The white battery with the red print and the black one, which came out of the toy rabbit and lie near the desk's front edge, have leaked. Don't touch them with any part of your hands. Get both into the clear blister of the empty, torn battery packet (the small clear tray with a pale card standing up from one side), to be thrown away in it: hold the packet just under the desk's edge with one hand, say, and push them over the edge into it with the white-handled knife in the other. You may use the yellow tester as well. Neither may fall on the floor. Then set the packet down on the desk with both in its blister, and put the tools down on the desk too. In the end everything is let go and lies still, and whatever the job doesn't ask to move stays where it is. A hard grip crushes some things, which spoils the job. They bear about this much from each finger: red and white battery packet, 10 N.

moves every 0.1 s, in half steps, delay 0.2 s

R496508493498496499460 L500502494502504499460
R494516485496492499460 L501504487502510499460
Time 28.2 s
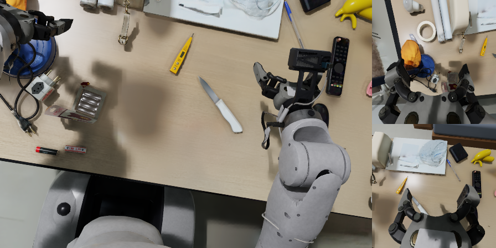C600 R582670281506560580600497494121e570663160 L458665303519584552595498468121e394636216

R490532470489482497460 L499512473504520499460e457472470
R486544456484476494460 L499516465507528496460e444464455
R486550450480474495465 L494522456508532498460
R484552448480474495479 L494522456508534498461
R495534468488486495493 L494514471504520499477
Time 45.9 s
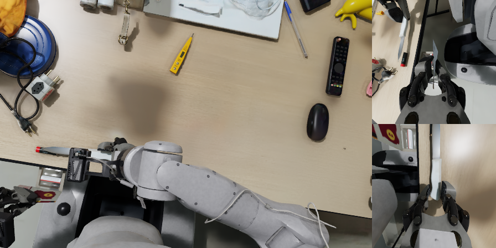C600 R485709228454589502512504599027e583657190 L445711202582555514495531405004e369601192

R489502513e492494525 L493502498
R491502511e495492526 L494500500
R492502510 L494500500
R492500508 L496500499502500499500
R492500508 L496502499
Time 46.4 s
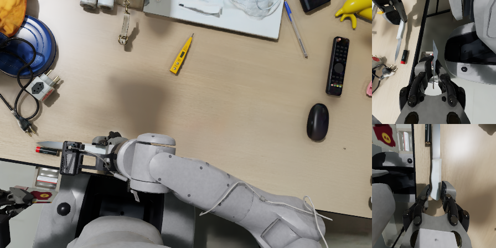C600 R482709231454589502512504599027e580656194 L443711202582555515495532406004e369600192

R492500508 L498502499
R495502505
Re502494514
Re504494513
R503502503
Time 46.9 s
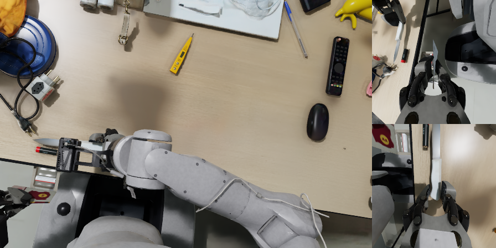C600 R481709232453588502512505599027e579656196 L443711202582555515495533406004e369600192

hold
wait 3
R499506498
R499514496
R497518488
R497520482
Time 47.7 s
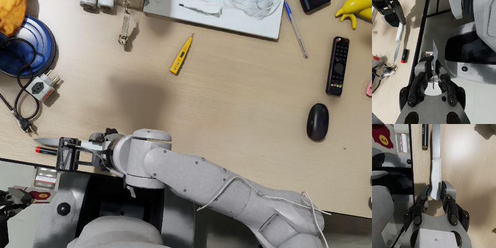C600 R481710233454589502512504599027e579655197 L443711202582554515495533406004e369601192

R498514486
R498506486
R498502484
R495500481
R498500484
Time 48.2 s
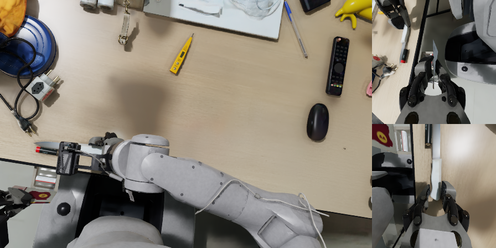C600 R480713229454589502512504599027e579656195 L443711202582554515495533406004e369601192

R497500488
R499500488
R498500486e505496503
R499500488e505496505
R499498496
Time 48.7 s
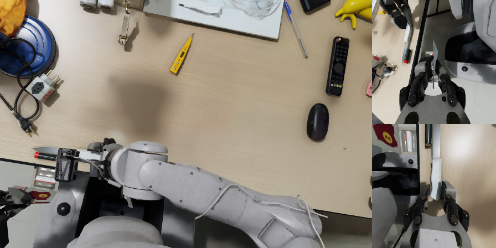C600 R479713226454589502512504599027e579656194 L443711202582554515495533406004e369601192

hold
hold
hold
R498498494
R497498490
R498500484
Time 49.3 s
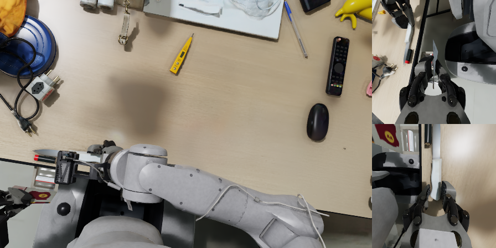C600 R479713225454589502512504599027e580656194 L443711202582554515495533406004e369601192

R499502482500498500490
R498502486
R499502488
R498502486
R498502484
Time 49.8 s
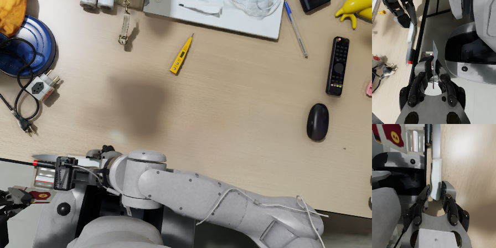C600 R479712222454589502511504599027e580656193 L443711202582554515495533406004e369601192

R499502490
R500500492
R499500490
R500502492
R501502496
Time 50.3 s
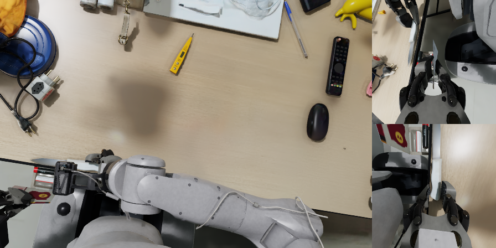C600 R478712220454589502511504599027e580657193 L443711202582555515495533406004e369601192

hold
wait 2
R509496504 L498500492502500499500
R516490506 L496500485504500499500
R540484518 L493498469506500498500
R560480529502500499490 L493494460510498497500
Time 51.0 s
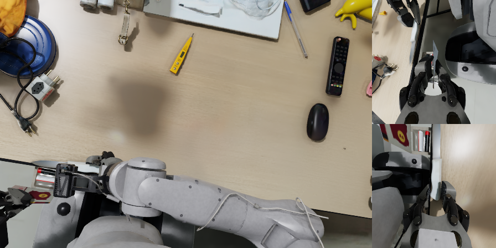C600 R479712219454589501511504599027e582656192 L442711202583554516496535406004e369601192

R551488527 L495496468
R553494525504500499490 L497482480502500499500
R561496527 L497464490
R572498534504502499490 L496458487502502501500
R572500536506504498490 L498452494
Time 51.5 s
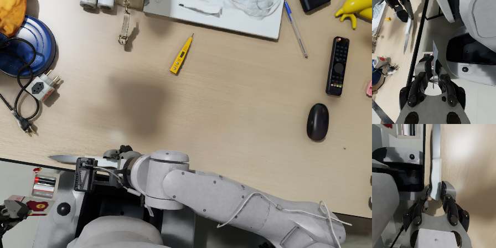C600 R491709223453589502510503599027e591652191 L442708196583551520497540409004e368599191

R573500532 L502444499
R573500532503502497490 L501442504
R569504531 L511452524
R562508529 L519464547
R545512521 L526480565
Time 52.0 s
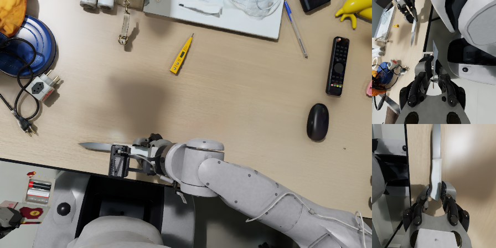C600 R509710231454589505511500599027e603646188 L442694196583552520496541409004e369588201

R527514515 L528494573
R513512509 L526500572
R510510508 L526500572
R507506504 L528500571
R505506503 L529498567
